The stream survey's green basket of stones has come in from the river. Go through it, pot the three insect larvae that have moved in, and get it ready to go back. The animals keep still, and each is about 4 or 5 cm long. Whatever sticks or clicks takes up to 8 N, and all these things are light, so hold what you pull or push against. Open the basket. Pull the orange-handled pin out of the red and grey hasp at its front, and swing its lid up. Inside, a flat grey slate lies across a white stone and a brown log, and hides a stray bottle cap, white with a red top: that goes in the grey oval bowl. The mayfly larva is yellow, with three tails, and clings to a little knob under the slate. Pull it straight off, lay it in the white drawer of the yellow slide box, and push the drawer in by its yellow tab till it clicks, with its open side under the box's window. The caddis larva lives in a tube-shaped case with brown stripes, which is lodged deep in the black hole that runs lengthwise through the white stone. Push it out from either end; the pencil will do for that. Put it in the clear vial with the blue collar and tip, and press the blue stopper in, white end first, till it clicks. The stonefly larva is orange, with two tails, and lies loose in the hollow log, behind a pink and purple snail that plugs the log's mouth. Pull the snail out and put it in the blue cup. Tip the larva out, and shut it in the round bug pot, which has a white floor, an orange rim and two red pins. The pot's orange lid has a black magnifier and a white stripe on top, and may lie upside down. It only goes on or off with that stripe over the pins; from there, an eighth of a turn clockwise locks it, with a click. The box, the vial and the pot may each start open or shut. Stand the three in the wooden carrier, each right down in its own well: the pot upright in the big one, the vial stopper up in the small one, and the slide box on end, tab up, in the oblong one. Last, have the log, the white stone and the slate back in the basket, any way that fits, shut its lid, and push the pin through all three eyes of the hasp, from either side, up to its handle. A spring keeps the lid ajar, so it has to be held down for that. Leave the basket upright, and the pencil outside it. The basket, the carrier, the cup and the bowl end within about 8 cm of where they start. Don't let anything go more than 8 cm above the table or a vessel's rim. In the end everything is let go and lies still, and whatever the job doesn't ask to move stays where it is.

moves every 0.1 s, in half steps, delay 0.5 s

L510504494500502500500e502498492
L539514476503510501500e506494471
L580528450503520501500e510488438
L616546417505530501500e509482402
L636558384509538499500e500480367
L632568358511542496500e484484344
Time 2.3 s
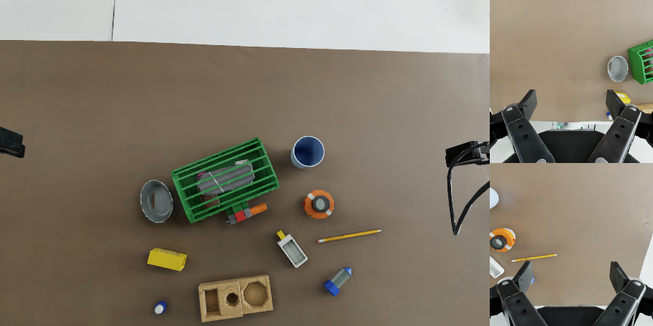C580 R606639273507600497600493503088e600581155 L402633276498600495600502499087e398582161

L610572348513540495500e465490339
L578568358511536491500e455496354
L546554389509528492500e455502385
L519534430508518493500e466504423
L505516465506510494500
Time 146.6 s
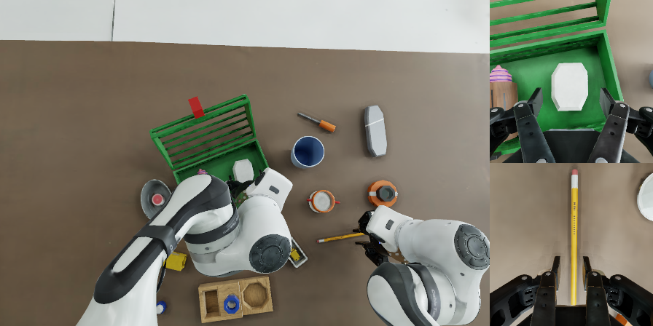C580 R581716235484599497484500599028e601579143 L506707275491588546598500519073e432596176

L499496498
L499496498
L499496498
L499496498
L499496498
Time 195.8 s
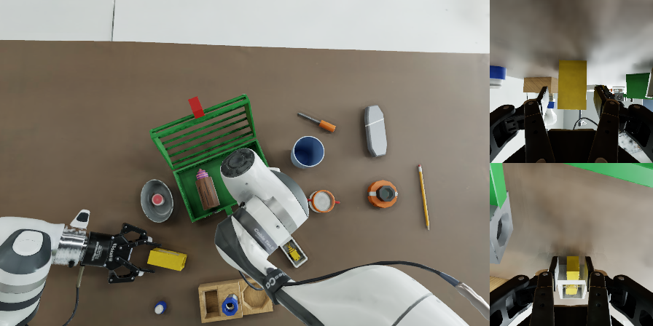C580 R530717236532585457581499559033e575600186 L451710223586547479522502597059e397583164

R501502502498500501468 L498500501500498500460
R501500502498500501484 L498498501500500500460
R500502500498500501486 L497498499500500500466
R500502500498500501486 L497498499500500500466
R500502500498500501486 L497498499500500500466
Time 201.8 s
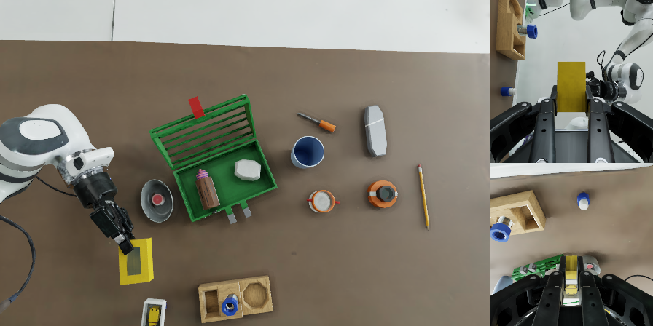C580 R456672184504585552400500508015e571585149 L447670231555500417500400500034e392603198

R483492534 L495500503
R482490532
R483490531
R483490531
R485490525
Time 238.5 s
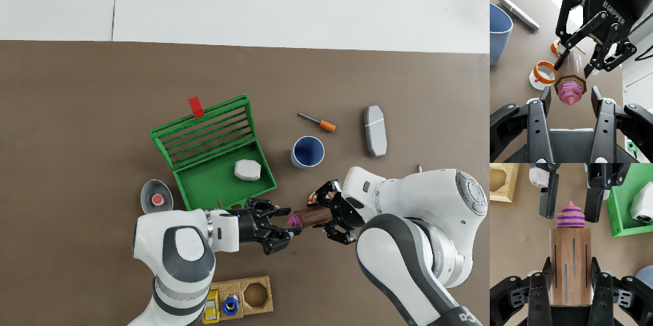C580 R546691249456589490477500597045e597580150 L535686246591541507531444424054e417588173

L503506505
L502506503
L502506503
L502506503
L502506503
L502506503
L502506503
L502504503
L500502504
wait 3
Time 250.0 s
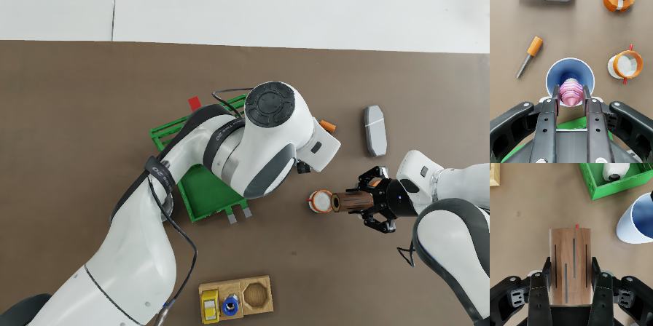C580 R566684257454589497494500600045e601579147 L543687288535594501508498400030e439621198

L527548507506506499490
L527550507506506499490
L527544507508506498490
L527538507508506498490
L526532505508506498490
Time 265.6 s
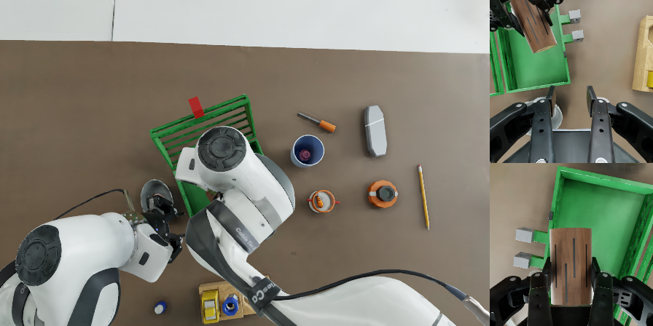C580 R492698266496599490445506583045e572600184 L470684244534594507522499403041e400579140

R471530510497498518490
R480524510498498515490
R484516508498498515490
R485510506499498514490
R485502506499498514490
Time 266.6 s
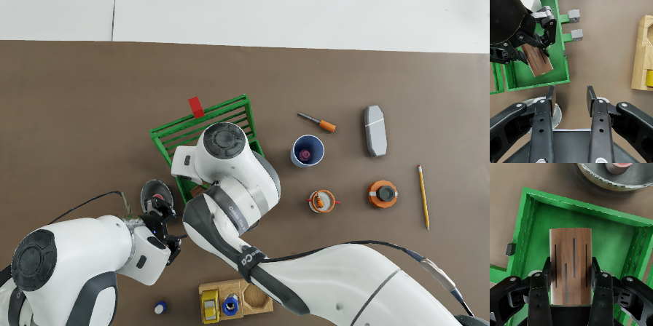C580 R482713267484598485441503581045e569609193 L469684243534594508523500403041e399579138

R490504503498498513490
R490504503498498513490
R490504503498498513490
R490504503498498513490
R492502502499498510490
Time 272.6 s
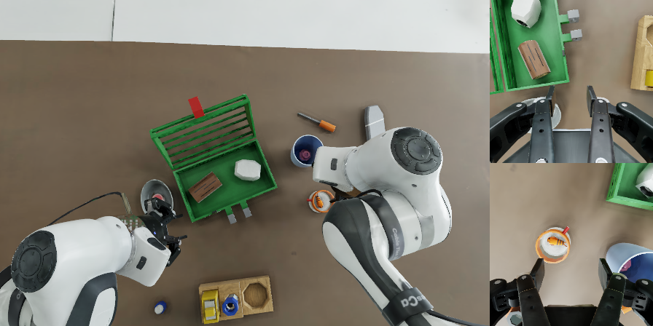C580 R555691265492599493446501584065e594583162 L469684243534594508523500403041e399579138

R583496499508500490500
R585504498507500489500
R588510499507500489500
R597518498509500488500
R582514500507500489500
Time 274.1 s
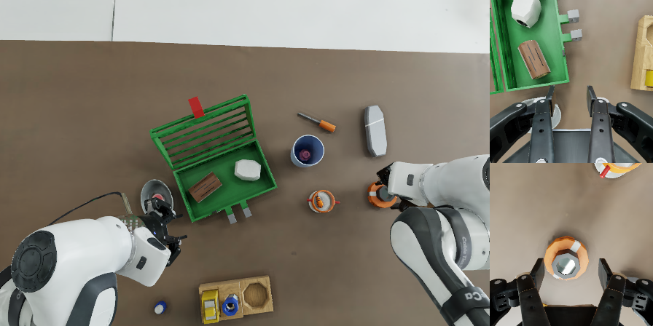C580 R595700262497600499450499586065e599580155 L469684243534594508523500403041e399579138

R522522517501498495500
R522522517501498495500
R521522515501498495500
R521518515501498495500
R518512515501496495500
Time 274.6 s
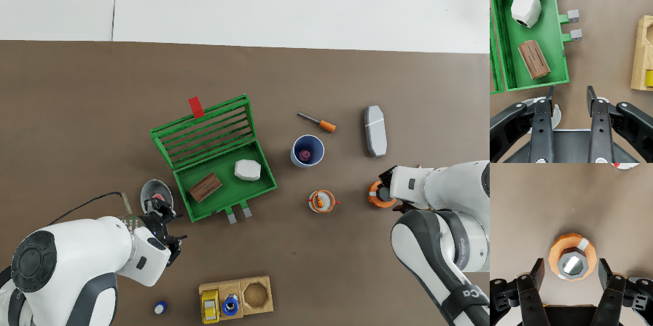C580 R598704261498600500449499586065e600581155 L469684243534594508523500403041e399579138

R518506515503496493500
R516502516503496493500
R515500514503498493500
R515500514501498495500
R515500514501498495500
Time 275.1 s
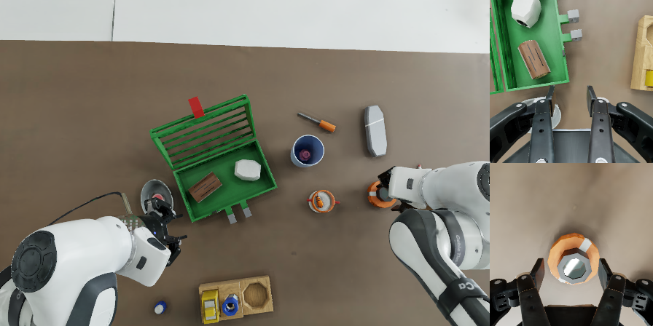C580 R599707261498600500450499586065e600581158 L469684243534594508523500403041e399579138

R515500514501498495500
R515500514501498495500
R515500514501498495500
R515500514501498495500
R513500513501498495500
R507500512
R502500511
R501500509
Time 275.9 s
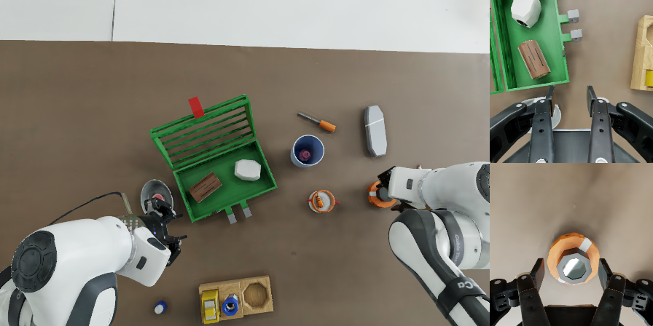C580 R599708261498600500449499586065e600581158 L469684243534594508523500403041e399579138

R501500509
R500500507
R500500507
R500500507
R500498507
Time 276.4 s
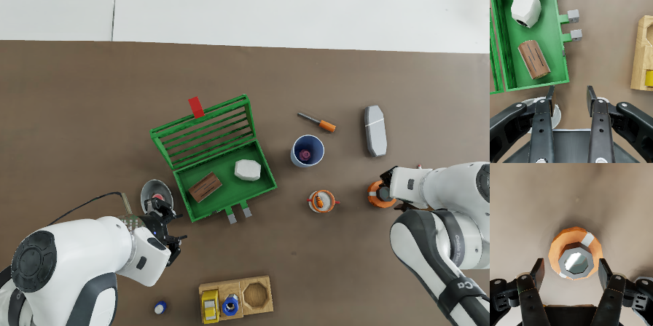C580 R601708262500600501448499585065e600581158 L469684243534594508523500403041e399579138

R499498505
R499500505
R499500505
R499500505
R499500505
R499500505
R499500505
R498500504
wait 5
R495506499500504500500
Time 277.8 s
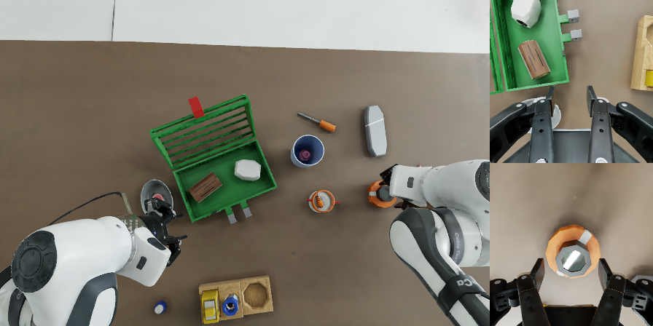C580 R601708263500600501448499585065e600582159 L469684243534594508523500403041e399579138

R495512499500506500500
R494518501500508500500
R497522502
R498524501
R498524501
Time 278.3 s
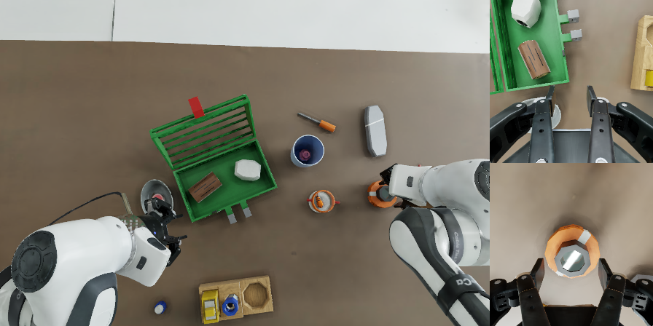C580 R601708263501600501449500586065e600582159 L469684243534594508523500403041e399579138

R500520500
R500514500
R501508497
R501504497
hold
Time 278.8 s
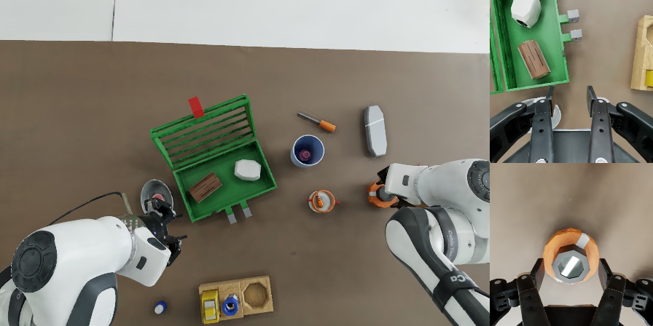C580 R600711263501600500452500588065e601582161 L469684243534594508523500403041e399579138

hold
R501502497500498500460
R501502497500498500460
R501502497500500500460
R501502497500500500460
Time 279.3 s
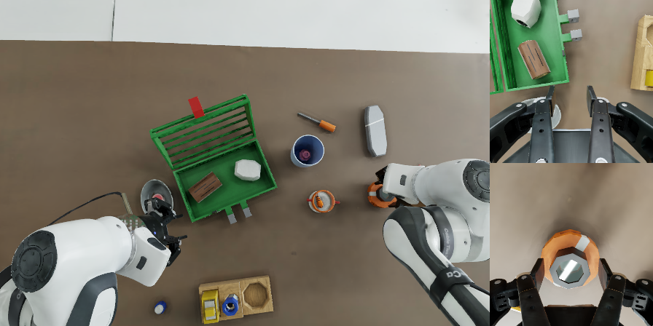C580 R600713263501600500452500588065e601583163 L469684243534594508523500403041e399579138

R501502497500500500460
R501502497500500500460
R501502497500500500460
R501502497
R501502497
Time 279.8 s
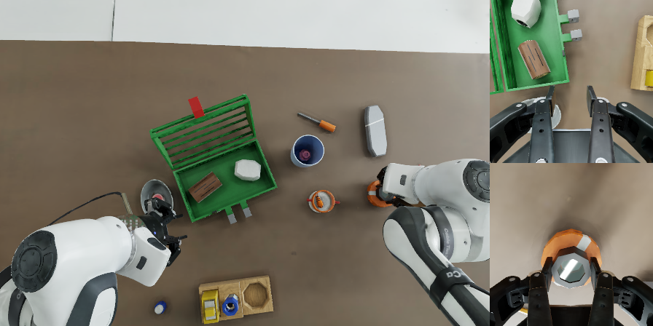C580 R600713264501600500452500588046e601583163 L469684243534594508523500403041e399579138

R501502497
R501502497
R501502497
R501502497
R501502497
R501502497
R498480497 L529498506499502491495
R495460496 L558496515500506481495
R492438495 L587494520500510472495
R470418492 L599500525499514468500
R450404490 L598508528501514467500
R430398488 L596514531501514467500
R438416490 L571512525501510474500
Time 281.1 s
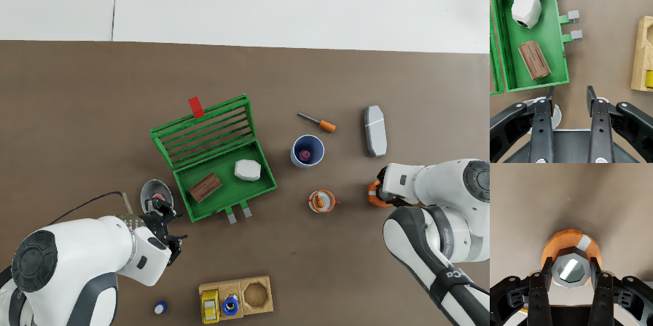C580 R600713264501600500452500588046e601583162 L471683243535593508523500403039e399579139

R433426489 L569512526501510474491
R426434489498502504490 L575512528502510473491
R414436488 L585512529504510467491
R427444490 L568510525503508475500
R419446490498504504490 L571516525505508474500
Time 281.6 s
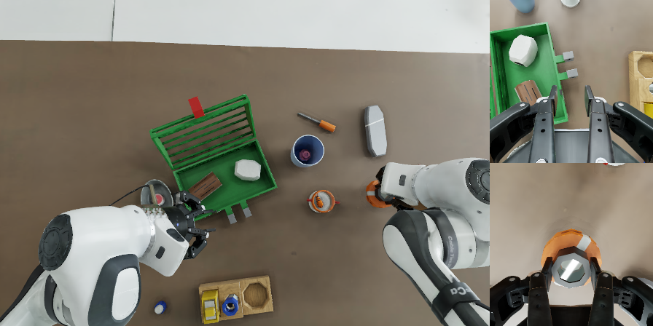C580 R594703263502600501452500588046e599581157 L487684246551586505516496401036e403580148

R416448487499504505490 L576514529506508471500
R403446486497504507490 L587516529507510468500
R420452487497502507490 L568512525506508475500
R416466485497502507490 L570516523505508476500
R412480485497502507490 L569514522505508474500
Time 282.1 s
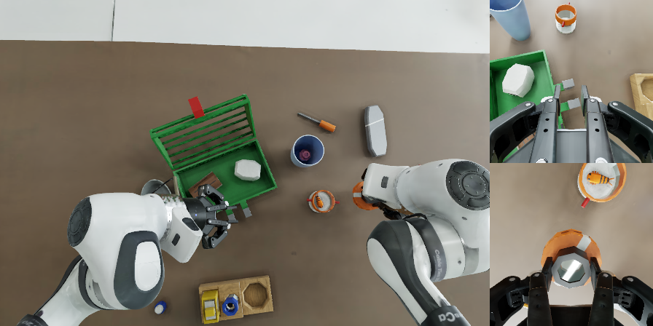C580 R582696261502600501452500588046e597580152 L500688250564577502510494401027e409582158

R404490483496504505490 L573514521505508469500
R420518487496502505490 L579526523506510466500
R441544495496502505490 L583534525506510464500
R467544503497502507490 L566526526505508469500
R484530508497502507490 L564528525506506471500
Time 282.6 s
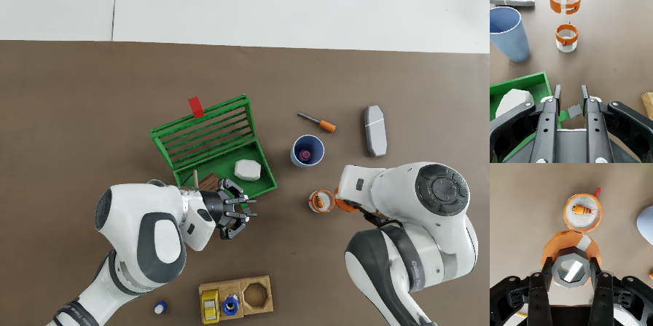C580 R569692260502600502453499588046e595580151 L512692253574567500505495400027e415586168

R490510506 L558522526504506472500
R491492508 L557516524506506471500
R491484505 L547510523506504475500
R491484505 L541502522505502481500
R491484505 L536496518504500484500
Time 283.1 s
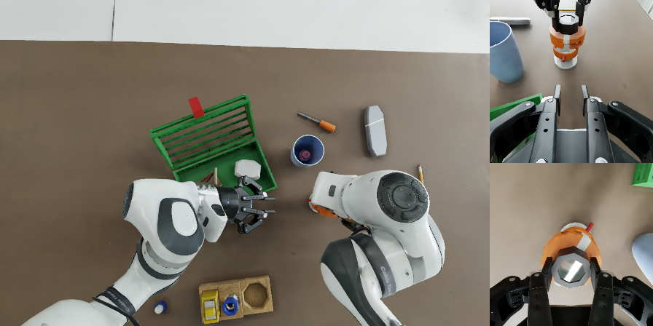C580 R559698257502600501454500589046e594580154 L524700255583555498499497400027e421593178

R491484505 L534488514503500486500
R491484505 L532484514504500488500
R491484505 L528484511504500488500
R493486504 L526486512504498488500
R496490500 L525490511506498490500
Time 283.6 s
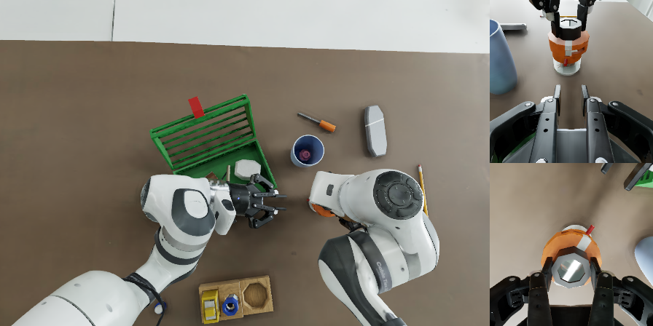C580 R559700257501600500454500589046e593581156 L532707257588548495496498400027e426599186

R499494498 L525490511506498490500
R501498495 L521488511505498492500
R501498495 L514486512505498492500
R501498495 L512484512505498492500
R501498495 L509484511505498492500
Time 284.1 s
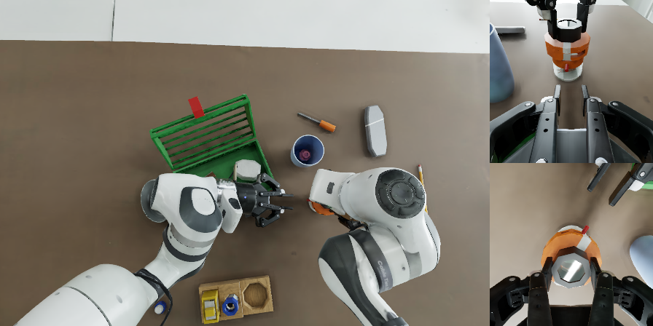C580 R558699259500600501455499589046e593581156 L536708257589545495495497400027e427602188

R501498495 L509484511505498492500
R501498495 L509482511505498492500
R502498496 L509482511505498492500
L509482511505498492500
L508482509505498492500
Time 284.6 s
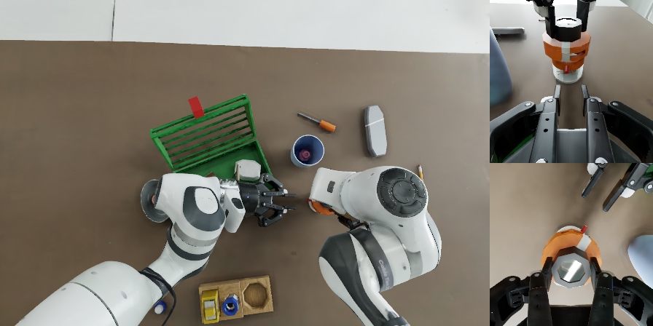C580 R557698259499600501455499589046e593581156 L538709257589545494495497400027e428603189

L508484509505498492500
L507486508504498495500
L506488506504498495500
L506488506504500495500
L506488506504500495500
L506488506
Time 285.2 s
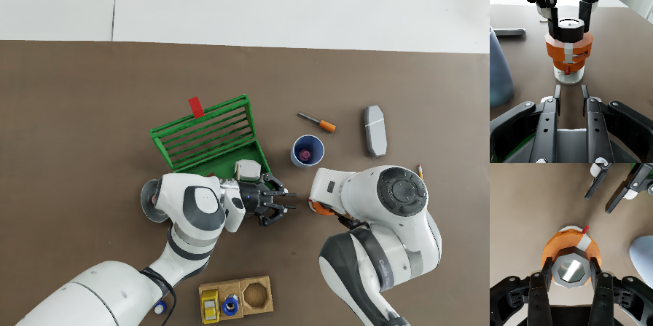C580 R558698258499600500455500589046e593581155 L538709258590544495495498400027e428603189

L505488504
L505490504
L504490502
L504492502
L504492502
L504492502
L504492502
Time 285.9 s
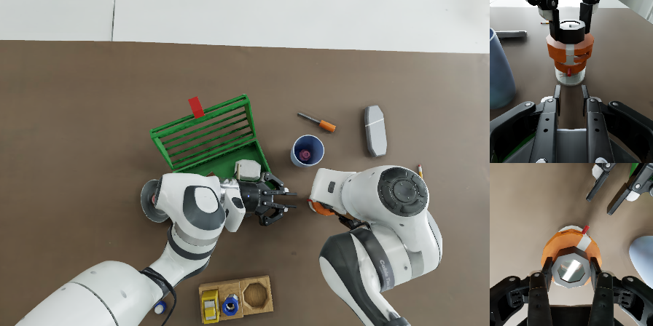C580 R558698258499600500454500589046e593581155 L539708258590544495495499400027e428603189

L504492502
L503492501
L503494501
L502496499
hold
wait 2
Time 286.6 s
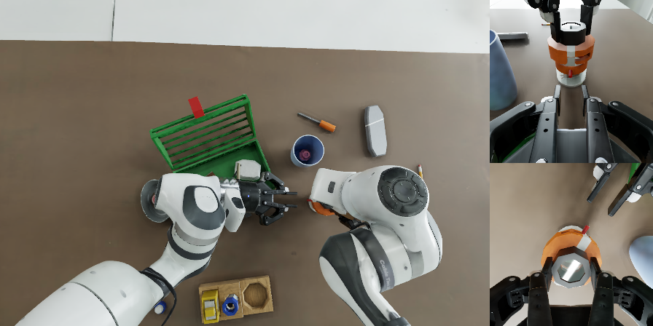C580 R558698258499600500454500589046e593581155 L539708258590543496496500400027e428603189

R499508498
R499516498
R499522498 L512504500
R498524501 L521510499
R497524507 L530514499
R494520510 L526514501
R496520512 L523516503
R496524512 L520514507
R494526510 L519514508
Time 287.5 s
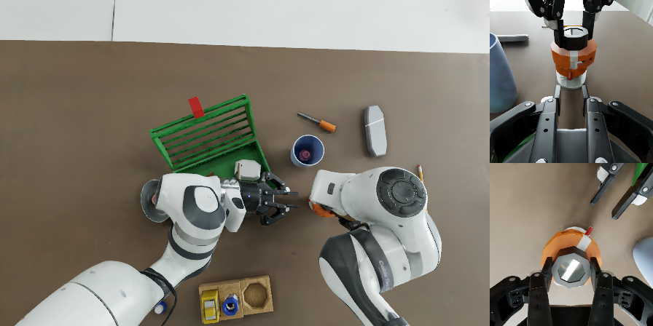C580 R558699257500600499454501589046e593581155 L540707258591542496495500400027e428603189

R494530510 L520514507502500503500
R494532510 L520514507
R496534509 L517514506
R495534508 L513514506
R495534508 L506512506
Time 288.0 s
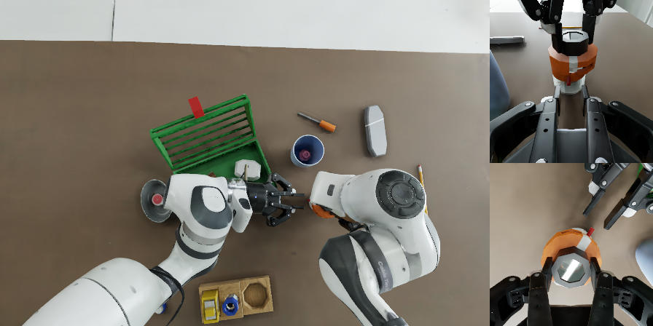C580 R558700257500600499454501589046e593581155 L544709257591541495494499400027e430606191

R496534505 L501510506
R496534505 L500508507
R496534505 L499506505
R496534505 L499506505
R496534505 L499506505
